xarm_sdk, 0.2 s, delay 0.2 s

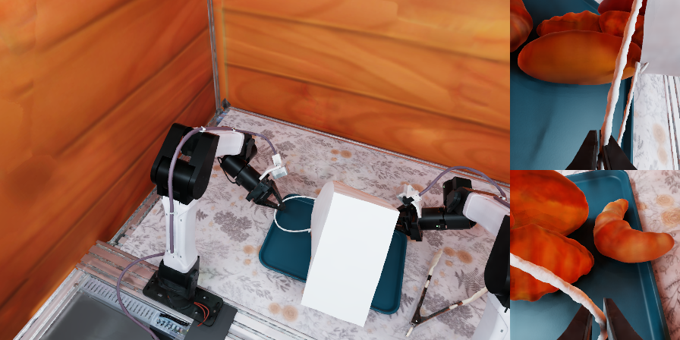R 380 -114 96, -6 85 -52, 99 -3 -16, 9. L 288 157 125, -13 -88 -45, -82 -16 55, 5. Camera -215 24 849, 61 26 -75, 40 -92 1
right.set_servo_cartesian([379.5, -114.0, 96.0, -162.7, -57.3, 73.8])
right.set_gripper_position(81)
left.set_servo_cartesian([288.1, 156.6, 124.7, 129.2, -44.3, -38.2])
left.set_gripper_position(43)

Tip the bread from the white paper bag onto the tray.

right.set_servo_cartesian([381.4, -143.1, 83.2, -148.3, -56.1, 61.1])
right.set_gripper_position(0)
left.set_servo_cartesian([295.8, 131.0, 118.4, 119.1, -35.9, -31.2])
left.set_gripper_position(0)
